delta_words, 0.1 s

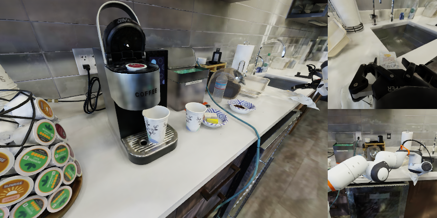R 1031 328 951, -11 52 85, 99 0 13, 88. Camera 379, 2 50 87, 100 -3 0

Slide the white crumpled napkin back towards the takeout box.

R left 3 up 9 away 2 ccw 1 close 1
